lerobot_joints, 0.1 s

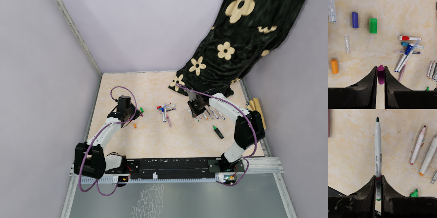R joints 25 95 73 -49 -10 -3, 292 -138 95, 19 29 -94, 51 -84 -16, 9. L joints -13 72 44 -20 2 -51, 314 207 103, 64 -17 -75, 43 -72 54, 12. Camera -159 27 963, 50 2 -87, -1 -100 -3
{"right_j1.pos": 25.1, "right_j2.pos": 95.0, "right_j3.pos": 72.7, "right_j4.pos": -49.4, "right_j5.pos": -9.6, "right_j6.pos": -3.2, "right_grip.pos": 10, "left_j1.pos": -12.5, "left_j2.pos": 71.7, "left_j3.pos": 43.6, "left_j4.pos": -19.9, "left_j5.pos": 1.6, "left_j6.pos": -51.1, "left_grip.pos": 12}

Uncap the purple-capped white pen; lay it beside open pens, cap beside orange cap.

{"right_j1.pos": 22.6, "right_j2.pos": 100.2, "right_j3.pos": 68.7, "right_j4.pos": -38.3, "right_j5.pos": -0.5, "right_j6.pos": -2.9, "right_grip.pos": 0, "left_j1.pos": -10.0, "left_j2.pos": 69.7, "left_j3.pos": 44.0, "left_j4.pos": -35.6, "left_j5.pos": -12.3, "left_j6.pos": -35.0, "left_grip.pos": 0}
